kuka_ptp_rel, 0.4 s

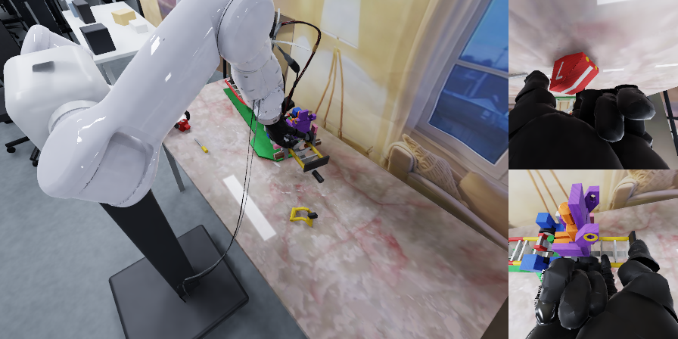R joints 37 -91 -68 -94 -76 -22 -11, 533 -129 228, 68 -64 -36, -9 -56 83, 40, tips -22 -126 181, -18 -178 185, -18 -134 104, -4 -136 98, 14 -135 95. L joints 134 -32 -94 -87 39 -10 26, 318 442 34, 24 -66 -71, 94 34 0, 54, tips -7 119 200, -2 188 189, 1 131 108, 14 131 99, 30 132 94. Camera 39 -550 773, 39 54 -75, 81 -59 0

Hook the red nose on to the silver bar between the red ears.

R: GRIP(42.5)
L: PTP_REL {A1 -0.31, A2 0.03, A3 0.26, A4 0.22, A5 0.23, A6 -0.28, A7 0.09}
L: GRIP(30.1)
L: SET_thumb({thumb_x 9.2, thumb_y 8.2, thumb_z -2.2})
L: SET_index({index_x 6.6, index_y -7.6, index_z -2.6})
